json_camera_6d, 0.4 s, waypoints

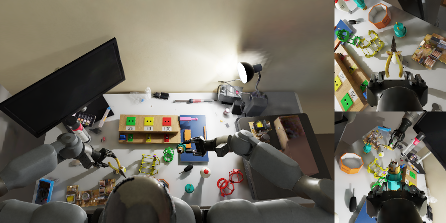R 70 169 1164, -82 13 56, -23 -97 -12, 34. L -275 250 1226, 41 37 83, -69 72 2, 55. Camera 1305, 2 -44 -90
{"right": {"position": [0.070, 0.169, 1.164], "rotation": [-0.526, 0.228, -0.819, -0.232, -0.965, -0.120], "gripper": 0.034}, "left": {"position": [-0.275, 0.250, 1.226], "rotation": [0.595, 0.583, -0.553, -0.692, 0.722, 0.016], "gripper": 0.055}}

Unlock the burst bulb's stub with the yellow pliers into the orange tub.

{"right": {"position": [0.054, 0.209, 1.158], "rotation": [-0.446, 0.265, -0.855, -0.406, -0.911, -0.070], "gripper": 0.000}, "left": {"position": [-0.261, 0.267, 1.208], "rotation": [0.433, 0.691, -0.579, -0.753, 0.631, 0.189], "gripper": 0.013}}
